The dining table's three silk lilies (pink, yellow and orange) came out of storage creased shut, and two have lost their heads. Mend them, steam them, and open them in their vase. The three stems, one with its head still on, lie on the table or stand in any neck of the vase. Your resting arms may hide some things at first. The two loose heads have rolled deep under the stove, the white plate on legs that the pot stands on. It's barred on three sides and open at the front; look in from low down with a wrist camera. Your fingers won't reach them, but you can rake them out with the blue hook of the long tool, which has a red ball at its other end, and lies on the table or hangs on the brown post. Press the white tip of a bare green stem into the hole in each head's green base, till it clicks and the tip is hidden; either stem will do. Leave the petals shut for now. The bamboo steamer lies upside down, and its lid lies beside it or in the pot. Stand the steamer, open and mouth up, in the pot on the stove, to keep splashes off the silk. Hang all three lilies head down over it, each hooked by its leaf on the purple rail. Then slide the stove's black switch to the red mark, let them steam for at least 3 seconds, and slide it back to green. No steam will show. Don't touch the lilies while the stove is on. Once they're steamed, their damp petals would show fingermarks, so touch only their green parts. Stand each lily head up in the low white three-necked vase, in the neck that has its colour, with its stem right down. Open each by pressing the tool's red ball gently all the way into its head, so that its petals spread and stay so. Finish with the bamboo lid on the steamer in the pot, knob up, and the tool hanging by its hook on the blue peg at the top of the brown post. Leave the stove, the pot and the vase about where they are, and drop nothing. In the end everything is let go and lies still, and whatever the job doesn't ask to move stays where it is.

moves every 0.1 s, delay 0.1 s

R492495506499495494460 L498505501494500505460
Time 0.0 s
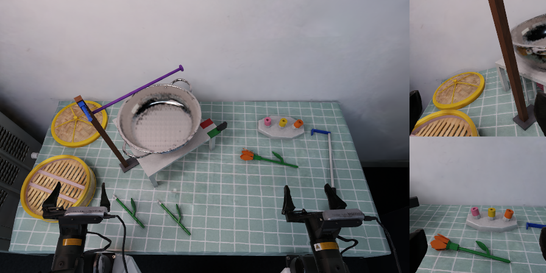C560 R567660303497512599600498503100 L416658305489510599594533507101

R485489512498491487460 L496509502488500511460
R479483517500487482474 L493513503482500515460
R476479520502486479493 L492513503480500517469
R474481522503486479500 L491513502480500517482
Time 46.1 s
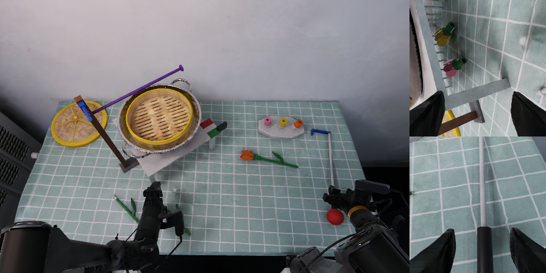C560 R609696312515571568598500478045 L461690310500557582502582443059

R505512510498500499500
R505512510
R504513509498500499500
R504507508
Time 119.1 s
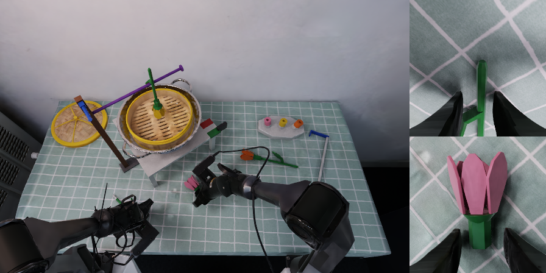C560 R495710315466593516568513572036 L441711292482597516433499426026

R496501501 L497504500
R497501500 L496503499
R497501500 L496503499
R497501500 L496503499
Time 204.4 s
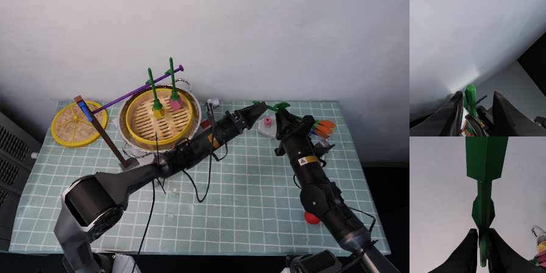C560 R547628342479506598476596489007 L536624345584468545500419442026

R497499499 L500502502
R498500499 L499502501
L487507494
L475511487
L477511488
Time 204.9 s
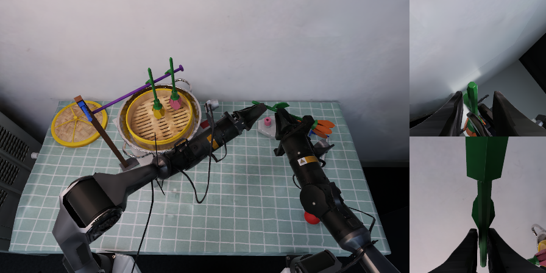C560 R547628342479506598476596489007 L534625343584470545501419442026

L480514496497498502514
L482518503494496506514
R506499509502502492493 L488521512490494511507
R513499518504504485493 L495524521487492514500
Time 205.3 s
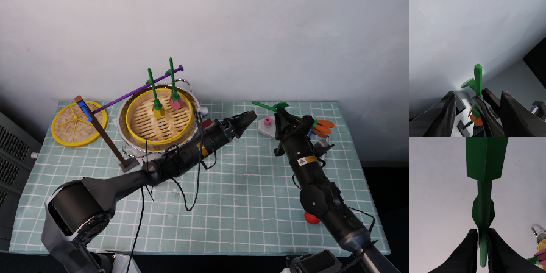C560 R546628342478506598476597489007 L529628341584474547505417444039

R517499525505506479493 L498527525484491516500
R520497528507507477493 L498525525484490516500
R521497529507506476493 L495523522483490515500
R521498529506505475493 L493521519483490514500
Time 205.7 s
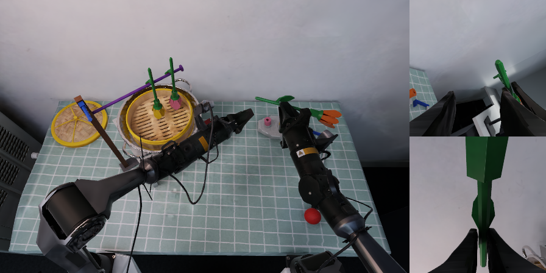C560 R551629349484505599497600494007 L528636348582498558527413458039

R520499529505504474493 L491521515483490513500
R520500529505503474493 L490521512483491513500
R521503529505503474493 L488520507483491514500
R522505529504502474493 L486520504483491514500
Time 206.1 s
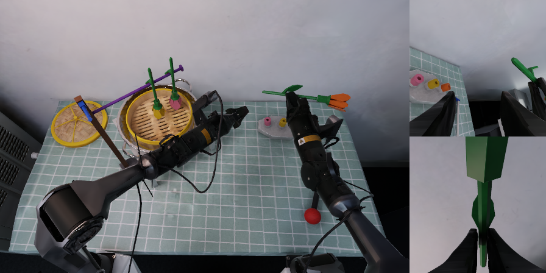C560 R558630358489505599524597498007 L525643354573522565545414477039

R522507528503501474493 L484518501483491514500
R523509527503501474493 L482518499483490513500
R524512526502500474493 L479516495483490513500
R525515526501499473493 L477515493483490513500
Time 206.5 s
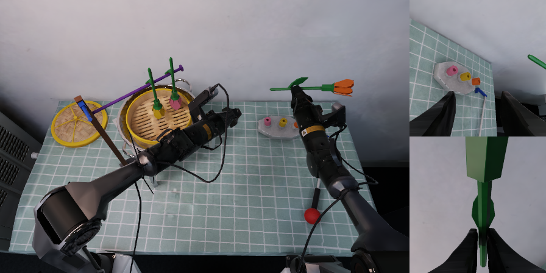C560 R565634367491506599550587499007 L519648354561545565560420499039

R526519525500498474493 L484510495489493510500
R527522524500497474493 L492506497494496505500
R528525521499496475493 L498503498497498501500
R528527519498495476493
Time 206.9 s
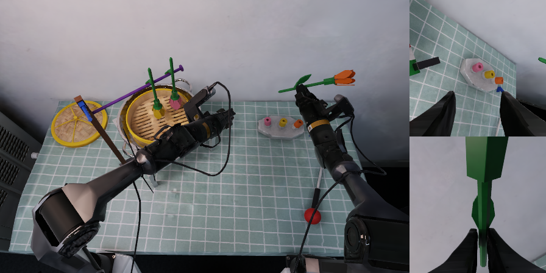C560 R573642375490511599572569500007 L514651353551558563568427512039

R521519513498496482493
R521520510498496484493
R524523509498495483493
R523522508498496485493
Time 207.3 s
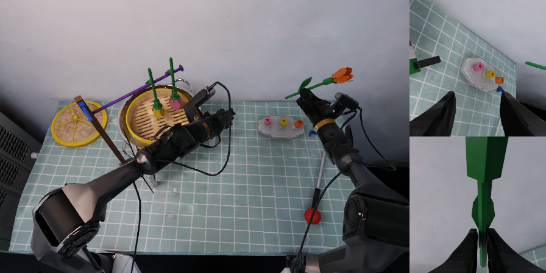C560 R579651379486517597585553503007 L514651352551558563568427513039

R524527506497495485493
R525529505496494485493
R526529504496494486493
R519518502498497490493
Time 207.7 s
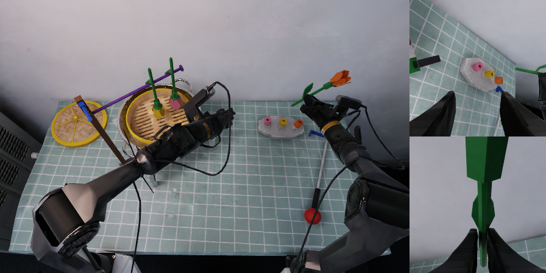C560 R586661381482525595592539507007 L514651352551558563567427514039

R516515501499497492493
R515513500499497493493
R516513500499497493493
R516512499498498494493
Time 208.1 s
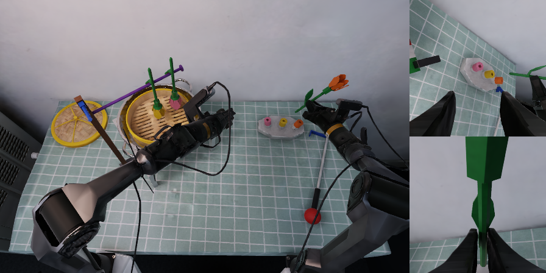C560 R590668380479530593594532511007 L514651352551558563567427513039

R514510500499499495493
R512507500499499496493
R511506500500499497493
R512505500500500497493
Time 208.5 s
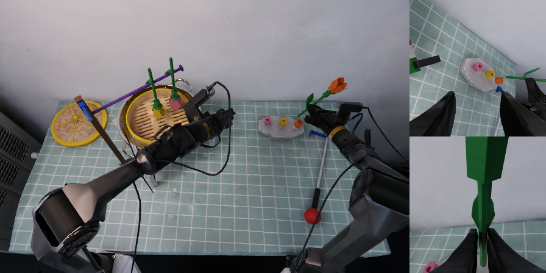C560 R592672380477533591595528514007 L514651352551558563567427513039

R512505500500500497493
R512505501500500497493
R510502501
R508500501
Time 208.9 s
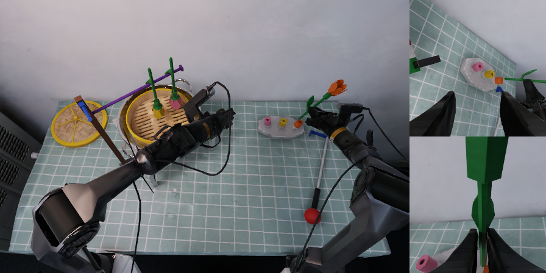C560 R594675379476535590595526515007 L514651352551558563567427513039

R507498501
R507497502
R507497502
R507497501
R506498501
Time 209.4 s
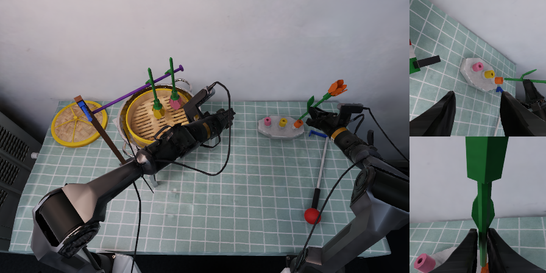C560 R594675379476535591596525516007 L514651352551558563567427513039

R505499501
R503499501
hold
hold
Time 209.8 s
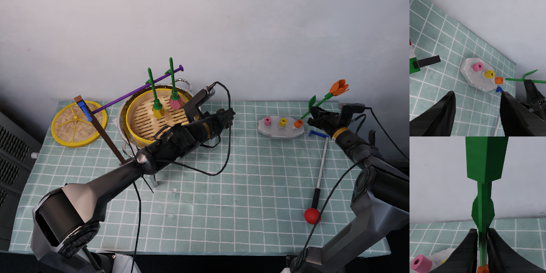C560 R595675379477535591596524515007 L514651352551558563567427513039

hold
R500503499499500499493
R499505497
R499508496
R499510495498500499493
R498509495
R498507496
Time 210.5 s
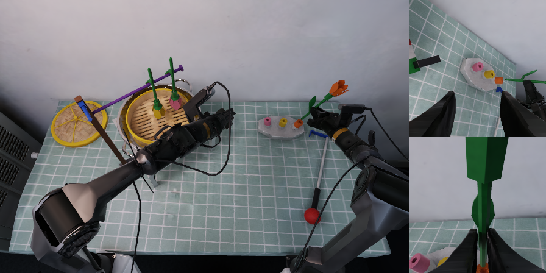C560 R596675379477535591596523515007 L514651352551558563567427513039

R499505497
R499505497
R499505497
R499504497
R500502498
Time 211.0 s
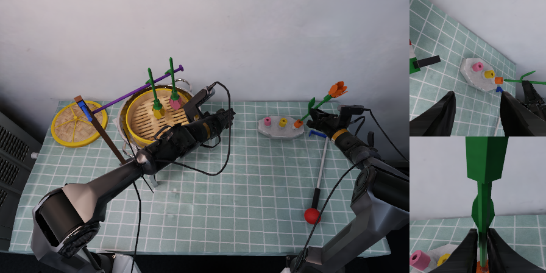C560 R595676378477536590596523515007 L514651352551558563567427513039

R500501499
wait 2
R500502500
R499503500
R499505501
R499506501499500500493
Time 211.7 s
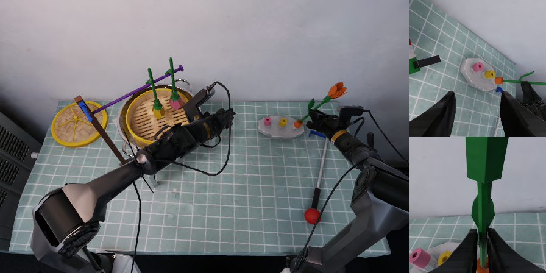C560 R595677378477536590596523515007 L514651352551558563567427513039

R499505501
R498503501
R498504501499499501493
R498507502
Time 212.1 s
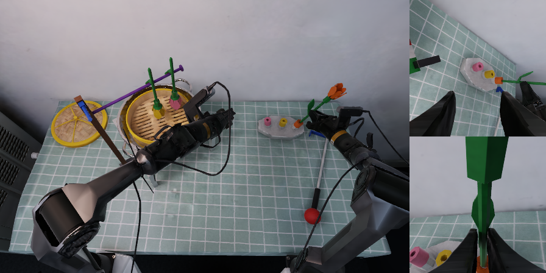C560 R595678378477537590596523515007 L514651352551558563567427513039

R497508502498499501493
R497508502
R497507502
R496506501
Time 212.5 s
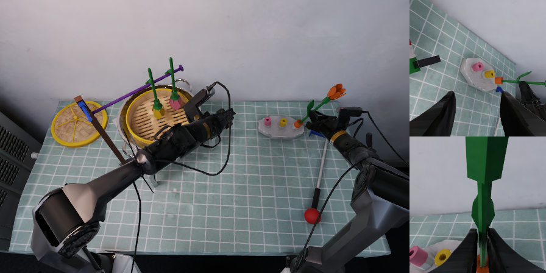C560 R595679378477537590596524514007 L514651352551558563567427513039

R497506501
R497505501
R497505501
R497505501
R497505501
R497503500
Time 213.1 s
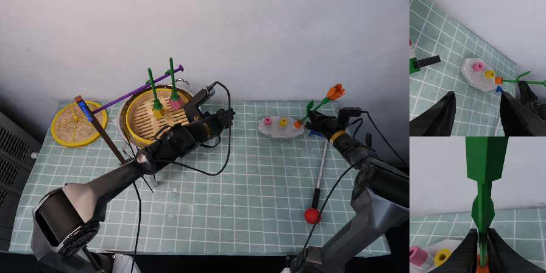C560 R595680378477538590596524515007 L514651352551558563567427513039

R498501500
hold
hold
R496509497497499501507
R493518495495499503500
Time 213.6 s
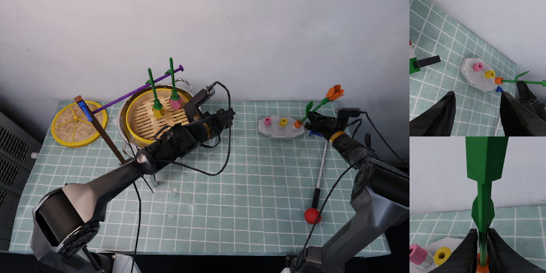C560 R595681379476538589596525515007 L514651352551558563567427513039

R493518495495499503500
R492520496497500502500
R492520497
R492515497
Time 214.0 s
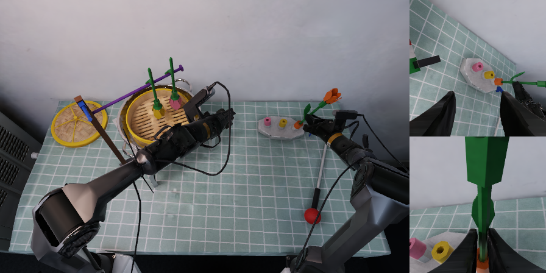C560 R594685378476540588595527514007 L514651352551558563567427513039

R492517497500499500500
R492518498
R492518498
R493514498
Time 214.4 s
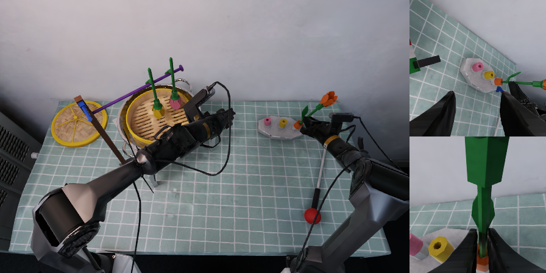C560 R593688378476540589596525514007 L514651352551558563567427513039

R497505500502501500500
R500498503505501498500
R500499503504501498500
R499500502503500499500
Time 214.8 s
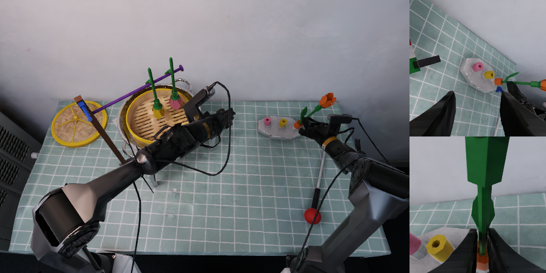C560 R593689378477538590596524514007 L514651352551558563567427513039

hold
hold
hold
R500500501502500500518 L487500493
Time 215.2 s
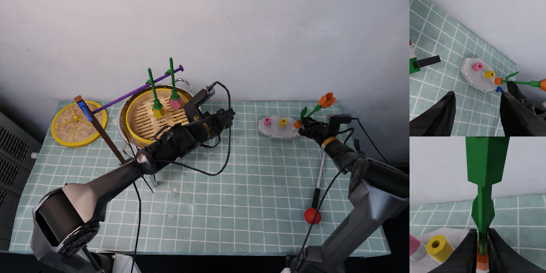C560 R593689378478538590596523514007 L514651352551558563567427513039

R500500501501500500518 L474500485501499499500
R500499500501500500510 L465500480501498498500
R499496500 L462497480501497496500
R499496500 L460496481501496496500
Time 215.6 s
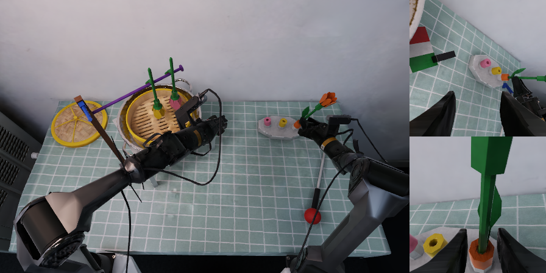C560 R593690378478537590596523514024 L507652347550559563568428513039

R500497500 L460497481501496496500
R503493490 L461498480501497496500
R505490479 L461498480501497496500
R507487473 L461498480501497496500
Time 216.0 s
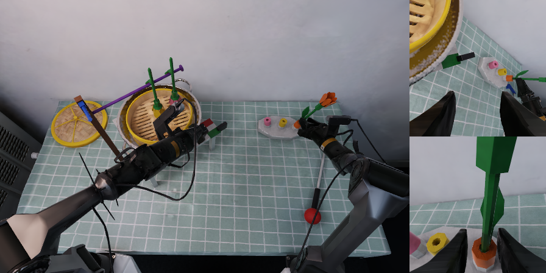C560 R592689377477537590596524515024 L494651340549557566566426514039

R494484477502499500500 L461498479500497496500
R479482484504497500500 L461499479500497496500
R468481489506496500500 L462499479500497496500
R462480494507496499500 L463500479500496496500
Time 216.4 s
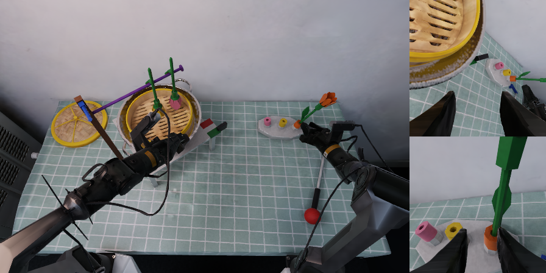C560 R589685370476535591596524516024 L481651334549556567564425515039

R460480496508496499500 L464500480500496496500
R460481498508496500500 L464501479500497497500
R471485499506497500500 L473503484499498498500
R471485499506497500500 L485503490
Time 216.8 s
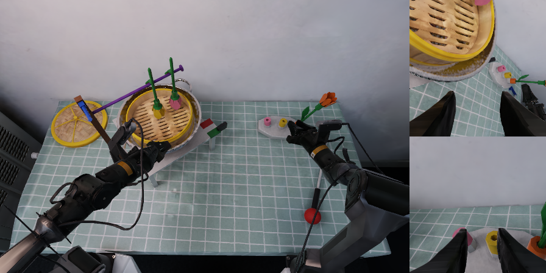C560 R575679369471528591595522523024 L469650328549553570561422516039

R467483499506497500500 L494504495
R462482498507497500500 L497503497
R470485499506497500500 L497503498
R471485498506497500500 L497503498
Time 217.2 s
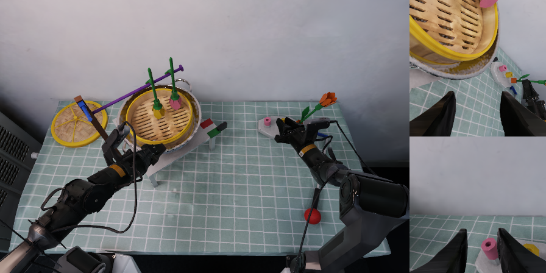C560 R564675368467523592594520528024 L467650326549553569561422516039

R468483498506497500500 L498503498
R463481498507497500500 L498503499
R470485498506497500500 L499502499
R471485499506498500500
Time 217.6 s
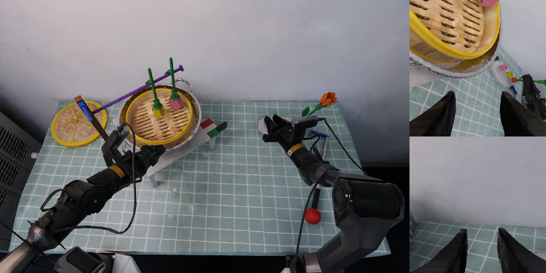C560 R552671368463517591592518534024 L467650326549553569560422517039

R468484498507497500500
R463481498507497500500
R470484498506497500500
R471483499506497500500
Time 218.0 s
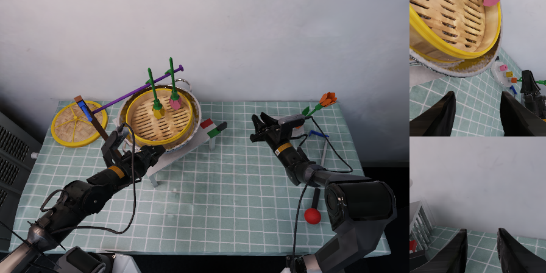C560 R541667367460512591591516538024 L467650326549553569560422518039

R468480500507497500500
R462477501508497501500
R470480501507498501500
R470480501507498501500
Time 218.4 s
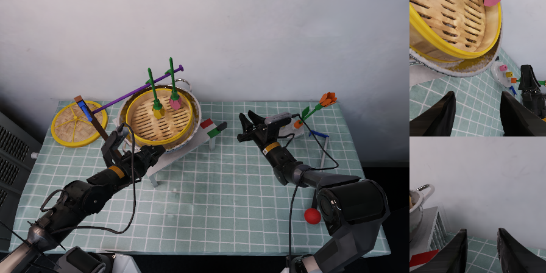C560 R530663367456507590589513543024 L467651326549553569560422518039

R467480501508497500500
R463478501508497500500
R470484500506497500500
R469485500506497501500
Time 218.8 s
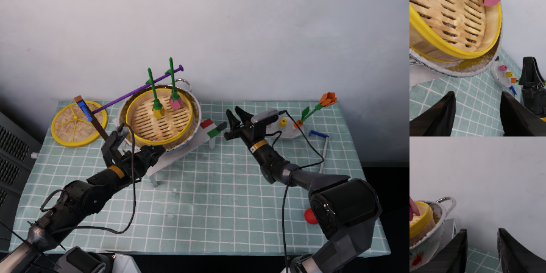C560 R519657366453500588588510547024 L467651326549553569560422518039

R466485501506497501500
R462482502507497501500
R469485501506497500500
R469485500506497500500
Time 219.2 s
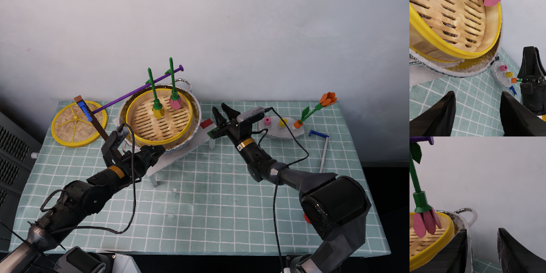C560 R507653366450494586586507551024 L467651326549553569560422518039

R466485500506497500500
R463483501506497500500
R469486500505497500500
R474489500504497500500
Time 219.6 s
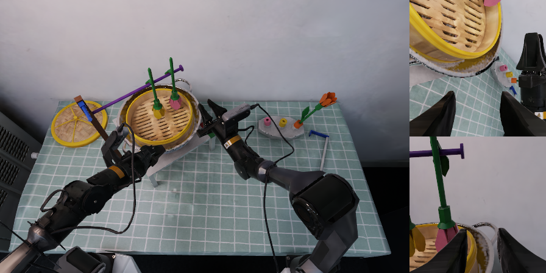C560 R496648366446488584584503554024 L467651326549553569560422518039

R477492501503498500500
R478494501502498499500
R482494501502499499500
R483495501
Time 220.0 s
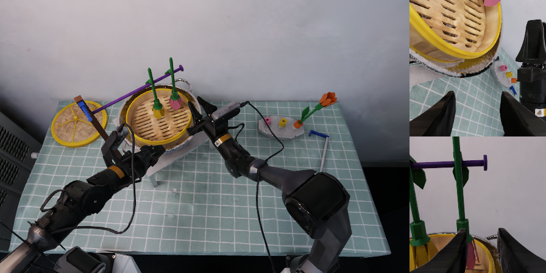C560 R489645366445484582583501556024 L467651326549553569560422518039

R486497501501499499500
R488498502
R490498502501499499500
R490498502
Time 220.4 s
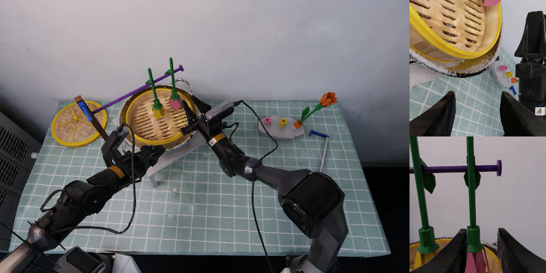C560 R485643366444483581582500557024 L467651326549553569560422518039

R489497501501498500500
R491498501
R494499501
R496500501
